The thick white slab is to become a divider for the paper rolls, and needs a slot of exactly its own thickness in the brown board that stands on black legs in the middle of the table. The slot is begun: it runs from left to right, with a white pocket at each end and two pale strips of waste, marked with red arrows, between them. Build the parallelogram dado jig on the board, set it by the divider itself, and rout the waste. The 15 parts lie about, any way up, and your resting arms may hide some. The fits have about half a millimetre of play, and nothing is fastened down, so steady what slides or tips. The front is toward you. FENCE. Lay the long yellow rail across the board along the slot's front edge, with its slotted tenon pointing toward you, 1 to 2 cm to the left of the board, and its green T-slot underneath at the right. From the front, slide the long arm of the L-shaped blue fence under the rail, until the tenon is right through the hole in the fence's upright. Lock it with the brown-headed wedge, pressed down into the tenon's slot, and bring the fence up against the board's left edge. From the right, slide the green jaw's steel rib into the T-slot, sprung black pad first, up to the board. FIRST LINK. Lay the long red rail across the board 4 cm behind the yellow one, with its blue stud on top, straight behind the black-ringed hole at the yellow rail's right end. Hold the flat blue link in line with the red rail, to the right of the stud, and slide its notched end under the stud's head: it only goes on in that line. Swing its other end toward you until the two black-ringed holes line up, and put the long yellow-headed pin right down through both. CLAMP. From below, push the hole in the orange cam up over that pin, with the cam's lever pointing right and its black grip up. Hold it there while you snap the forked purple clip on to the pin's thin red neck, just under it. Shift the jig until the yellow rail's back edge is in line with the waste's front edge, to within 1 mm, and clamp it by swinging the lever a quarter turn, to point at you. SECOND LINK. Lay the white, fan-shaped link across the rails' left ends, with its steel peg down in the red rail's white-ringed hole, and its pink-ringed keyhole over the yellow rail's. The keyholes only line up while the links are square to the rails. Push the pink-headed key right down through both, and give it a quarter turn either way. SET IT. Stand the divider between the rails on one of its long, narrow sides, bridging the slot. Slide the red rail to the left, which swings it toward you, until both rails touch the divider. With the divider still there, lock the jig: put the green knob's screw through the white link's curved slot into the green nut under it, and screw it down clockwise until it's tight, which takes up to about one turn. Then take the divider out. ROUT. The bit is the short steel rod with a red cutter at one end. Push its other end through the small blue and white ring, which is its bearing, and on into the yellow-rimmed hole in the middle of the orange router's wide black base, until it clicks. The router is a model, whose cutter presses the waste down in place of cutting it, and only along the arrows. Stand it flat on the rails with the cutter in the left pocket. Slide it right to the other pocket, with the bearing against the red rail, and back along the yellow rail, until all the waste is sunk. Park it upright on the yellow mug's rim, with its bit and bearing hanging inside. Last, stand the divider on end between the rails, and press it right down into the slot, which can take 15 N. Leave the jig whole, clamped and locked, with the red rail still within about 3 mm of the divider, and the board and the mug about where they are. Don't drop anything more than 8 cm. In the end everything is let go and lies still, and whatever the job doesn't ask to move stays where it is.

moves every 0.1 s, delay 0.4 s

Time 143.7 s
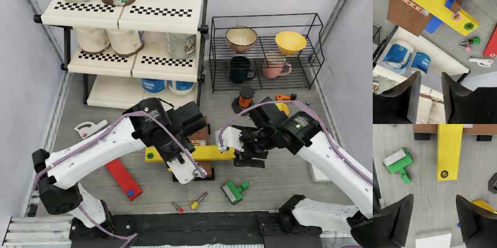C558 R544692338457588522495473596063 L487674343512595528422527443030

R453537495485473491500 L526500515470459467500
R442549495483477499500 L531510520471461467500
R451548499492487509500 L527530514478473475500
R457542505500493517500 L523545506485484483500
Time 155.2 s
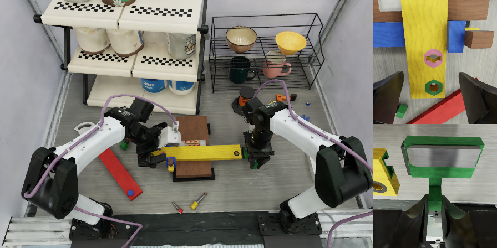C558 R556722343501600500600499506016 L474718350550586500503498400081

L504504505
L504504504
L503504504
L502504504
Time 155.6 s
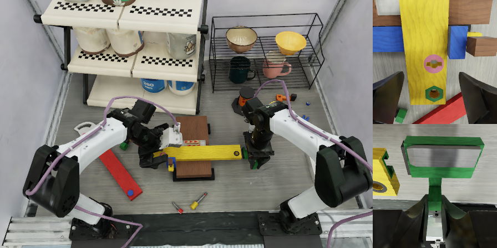C558 R556722343501600500600499506016 L475720350551586500503498400081

L501502503
L500501502
hold
hold
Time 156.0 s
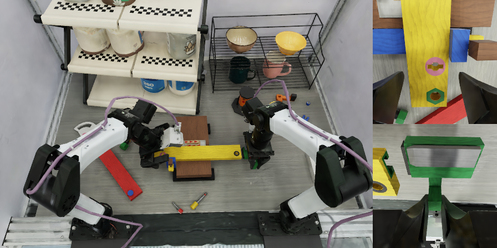C558 R556722343501600500600499506016 L476721351551586501504498400081

hold
L500500499500500500460
L500500499500500500460
L500500500500500500460
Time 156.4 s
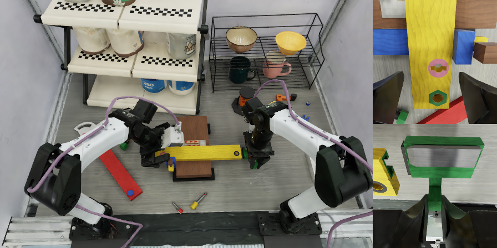C558 R556722343501600500600499506016 L476721352551586501505499400081

L500499500500500500460
L500499500500500500460
L500499500500500500460
hold
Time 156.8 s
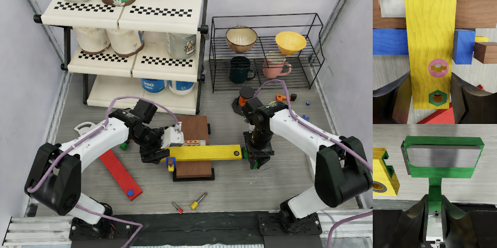C558 R556722343501600500600499506016 L476721352551586501505499400050

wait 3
L499501498499500501490
L497504497499500502490
L496506496498500503490
L494508494497500504490
L492509493496499505490
L492510493496499505490
L492510493496499505490
L492510493496499505490
L492509493496499505490
L492510493496499505490
L492509493496500505490
L493508493497500504490
L493507494497500504490
L494506495498500503490
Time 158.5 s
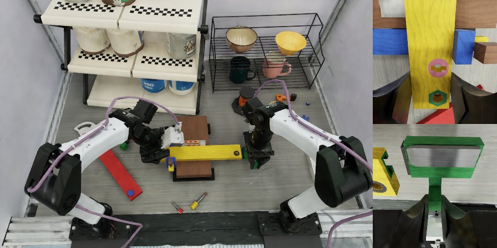C558 R556722343501600500600499506016 L476721352550586501505499400050

L495505494498500502490
L495505494498500502490
L495504495498500502490
L495503494497500502490
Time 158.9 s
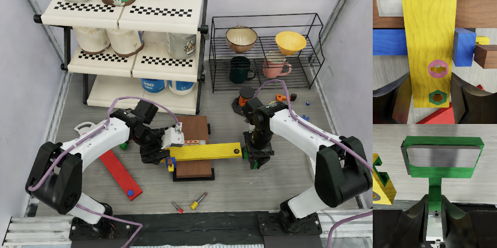C558 R556722343501600500600499506016 L476722351549587501505498400050

L495503494497500502490
L495503494497500502490
L495503494497500502490
L495503494497500502490
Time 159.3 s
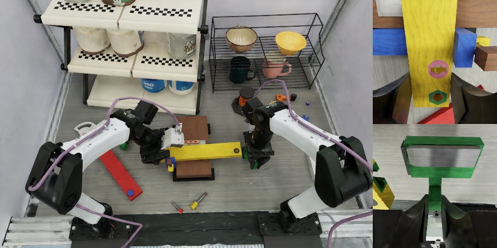C558 R556722343501600500600499506016 L475723351549587501505498400050

L495503494497500502490
L496503494497500502490
L496503494497500502490
L496503494497500502490
L496502494498500502490
L496502494498500502490
L497502494498500502490
L496502495498499502490
L496502495
L497501496
L497501496
L498500496
L499500497
L499500497
L499499497
L500499498
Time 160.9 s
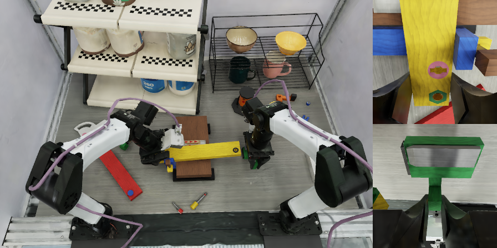C558 R556722343501600500600499506016 L475723351548588501505498400050

hold
hold
hold
L502498500
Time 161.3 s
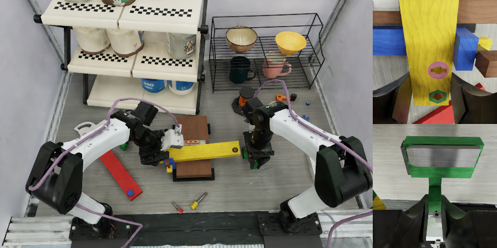C558 R556722343501600500600499506016 L474724351547588500505497400050

L502498500
L502498501
L503498501
L503498501
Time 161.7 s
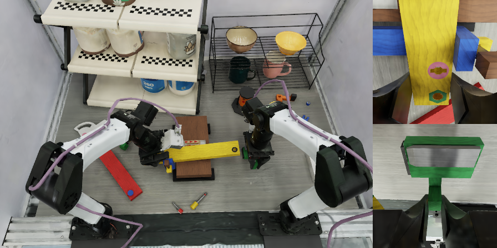C558 R556722343501600500600499506016 L474724350547588500506496400050

L503497503501501501490
L503497504502501503490
L503496505502501505490
L503495506502501506490
L503495507502500506490
L503495508502500506490
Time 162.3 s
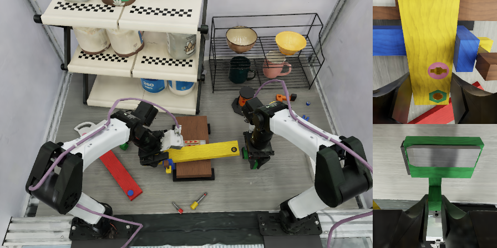C558 R556722343501600500600499506016 L473724350546589499506496400050

L505495508502500505490
L506494508502500505490
L507494509502500505490
L508494509502500505490
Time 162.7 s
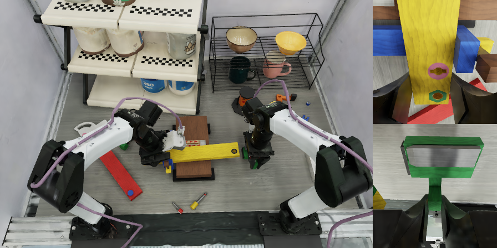C558 R556722343501600500600499506016 L473723350539592500506497400050

L508495509502500503490
L509496509
L509496510503500498490
L509496510503500497490
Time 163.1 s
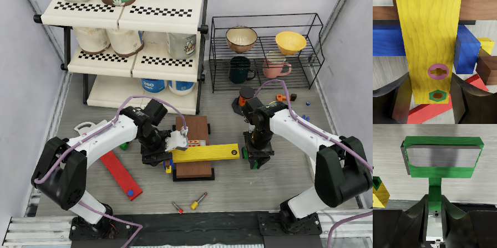C558 R556722343501600500600499506016 L473723350532595499506497400050

L509496510503501497490
L509496510503501497490
L509496510503501497490
L509496510504501496490
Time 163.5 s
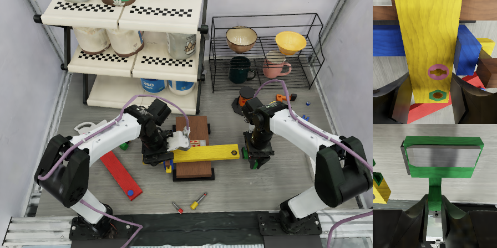C558 R556722343501600500600499506016 L473722350528596499506497400050

L509496510504501496490
L509496509504501496490
L509496509504501496490
L508496508504500496490
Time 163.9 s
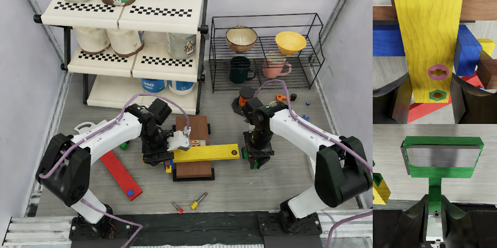C558 R556722343501600500600499506016 L473722350527596497506496400050

L507497508504500496490
L507497508504500496490
L507497508504500496490
L507497508504500496490
L507497507504500496490
L506497506503500497490
L503496502
L501497499
L500497498
L500497498
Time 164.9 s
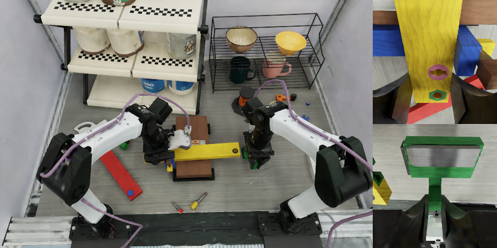C558 R556722343501600500600499506016 L474723351529596500506498400050

L500497498
L500497498
L500497498
L500497498
L500497498
L500497498
L500497499
L500497500
L501497501
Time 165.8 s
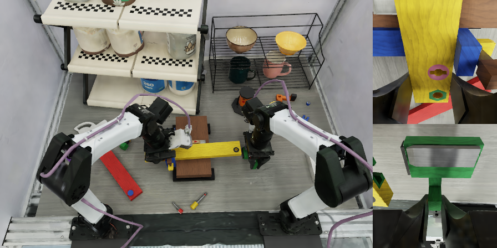C558 R556722343501600500600499506016 L475722352529596500506499400050

L501497501
L501497502
L501497502
L501498501
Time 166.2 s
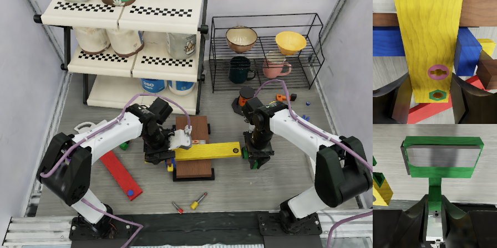C558 R556722343501600500600499506016 L474723351529596500506498400050

L501499501
L501499501
L502498502501501501490
L504498503501501504490
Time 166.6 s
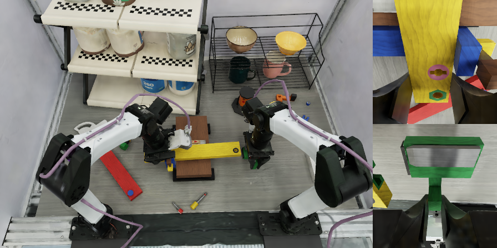C558 R556722343501600500600499506016 L474722351529596500506498400050

L504497503501501506490
L504500503501501509490
L503504503500500507490
L502508504500500506490
L502509504500500503490
L502509504
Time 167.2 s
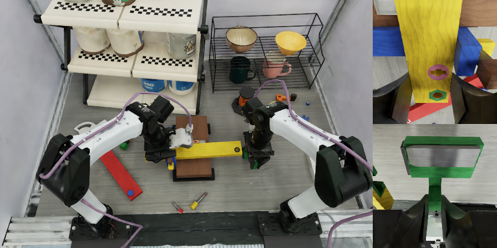C558 R556722343501600500600499506016 L475719352527596501505500400050

L502509504
L502509504
L502508504
L502505504
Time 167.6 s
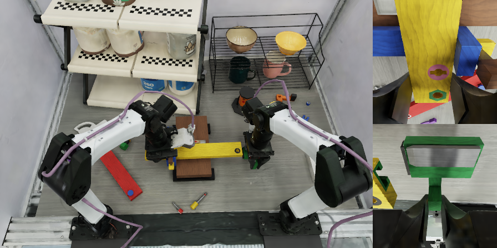C558 R556722343501600500600499506016 L475719352524597501505500400050

L502502504
L502500504
L502500503
L502500503
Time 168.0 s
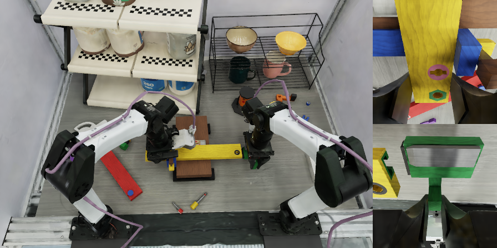C558 R556722343501600500600499506016 L475721352522598499505498400050

L502500503
L502500502
L502500502
L502500502
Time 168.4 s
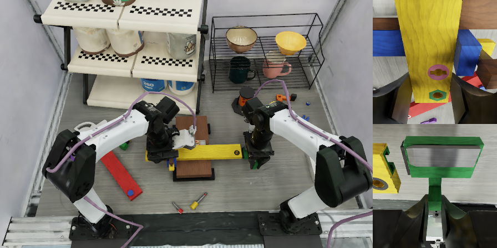C558 R556722343501600500600499506016 L475721352521598500505499400050

L501500502
L501500502
L502500502
L502500501
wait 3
L501499501501500499514
L501498501501500499514
L501498501501500499514
L496499495
L495499494498500502500
L495499494498500502500
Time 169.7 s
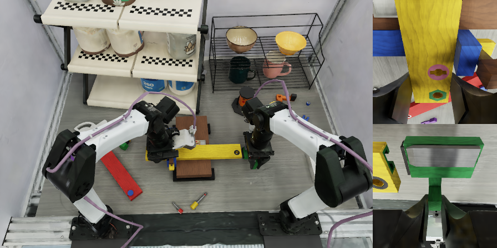C558 R556722343501600500600499506016 L476721353522597501505500400055

L495499494498500502500
L495500494498500502500
L495499494498500502500
L495500494498500502500
L495500495
L495500494498500502500
L495501495497500502500
L495501495497500502500
L495501495497500502500
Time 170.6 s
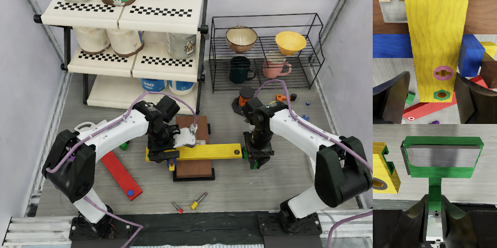C558 R556722343501600500600499506016 L477721354524597503505502400063

L495501496498500502500
L496501497
L497501498
L498501499
hold
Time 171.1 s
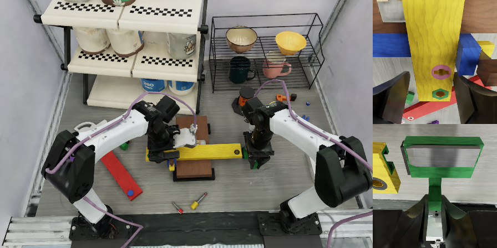C558 R556722343501600500600499506016 L477720353524597502505501400063

hold
hold
R496500498501500500490 L499496501
R491500496503500500490 L499492501
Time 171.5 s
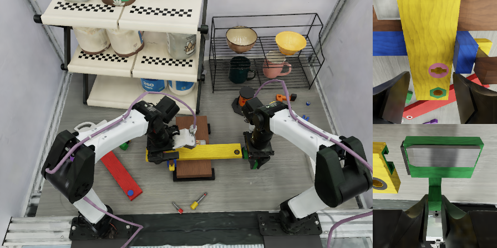C558 R556722343501600500600499506016 L476720352523597501505500400063

R491500496 L500488501
R495500498 L501485501
R500500500503502500490 L501485501
R502500501 L499487500
R502500501 L499489500
R502501501 L499490499
R503501500 L499489500500499501500
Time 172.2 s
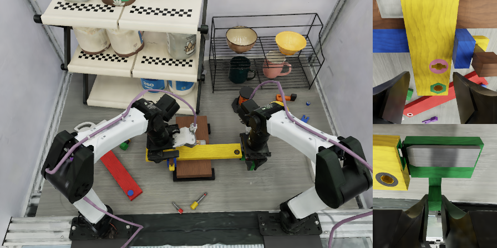C558 R554722342501600500600499507016 L476718352523597501505500400063

R503502499 L499488500
R502502499 L500490501
L499494500
L499497500
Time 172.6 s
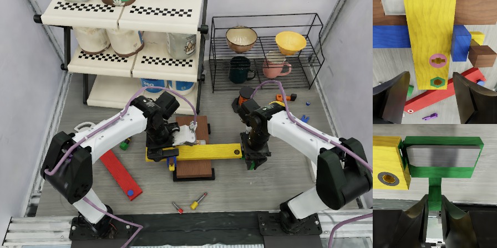C558 R553722342500600502600500506016 L476715352522597500505499400063

L499498500
L499498501
L500498501
L500498502
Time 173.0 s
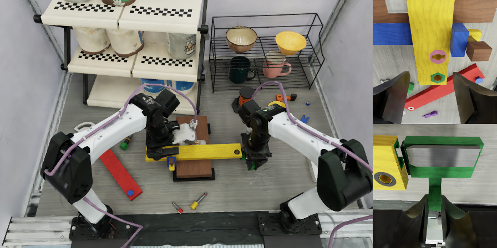C558 R554722342501600503600499506016 L476713352522597500505499400063

L500498502
L500498502
hold
hold
hold
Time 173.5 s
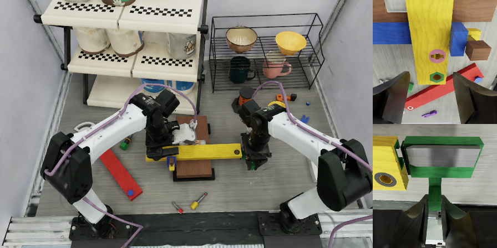C558 R554722342501600503600499506016 L476713352522598500505499400063

L498492500499495500473
L497485500498490500473
L499478499496480499481
L501476496494474499500
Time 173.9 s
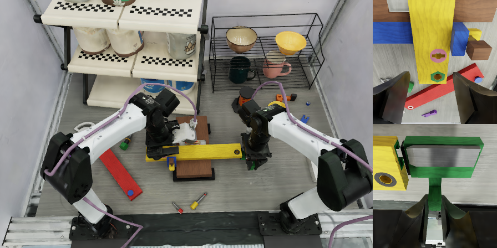C558 R554722342501600503600499506016 L476712353522598501506499400063

L503472492490462499500
L505470490487454499500
L507469488484447498500
L508473487481443498500
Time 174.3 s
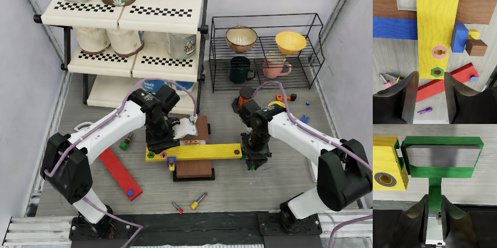C558 R554722342501600503600499506016 L477707353523597503515499401037

L509483487478440500500
L511490488476439500500
L514499492475439501500
L516504495475439501500
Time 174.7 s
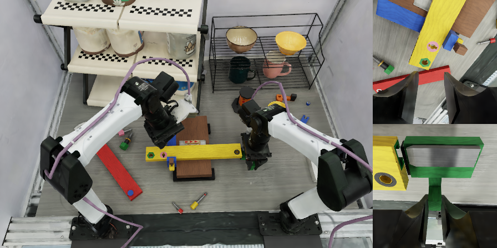C558 R554722342501600503600499506016 L480694352527596507552492415037

L519512500476439502500
L521518504476438503500
L521525507478441504500
L521529510479443504500
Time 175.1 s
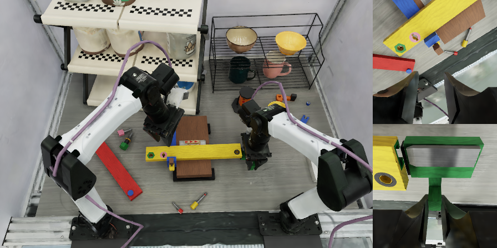C558 R554722342501600503600499506016 L483688349526596506588479457037

L518530511482450504500
L516532512484455505500
L513533511486463505500
L511532511488469504500
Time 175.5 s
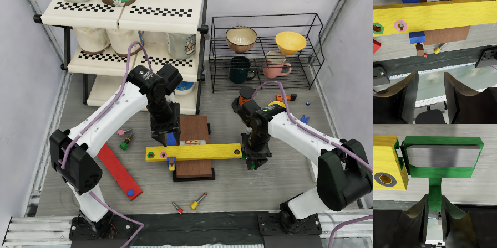C558 R554722342501600503600499506016 L488690349522597501597478514037

L508531509489473504500
L507530509490476504500
L506531508490478504500
L505533508491480504500
